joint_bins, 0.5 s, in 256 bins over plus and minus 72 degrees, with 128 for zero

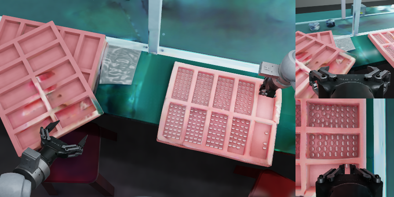R joints 10 58 -73 54 15 -18 -61, 607 -267 21, 7 8 -99, 100 -1 7, 13. L joints 130 -71 -75 -137 -29 31 30, 300 341 176, 78 -21 -59, -26 -96 -1, 102. Camera 102 57 1249, 30 6 -95, 21 -98 0

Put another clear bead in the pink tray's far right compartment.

128 129 128 127 128 129 128 70 128 128 128 128 128 128 128 255
